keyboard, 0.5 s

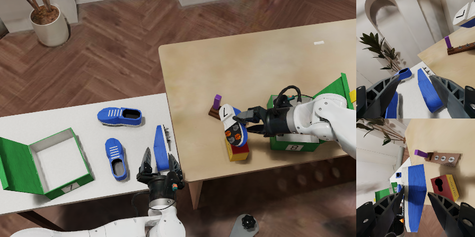R 188 883 470, -71 65 27, 64 76 -12, 53. L -59 942 398, -7 19 98, 87 49 -3, 68. Camera 1051, 0 88 48, 100 0 0

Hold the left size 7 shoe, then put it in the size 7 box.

R> a61 r7 s26 k2 q2 j13 x40 L> a3 r17 s14 i10 e11 j15
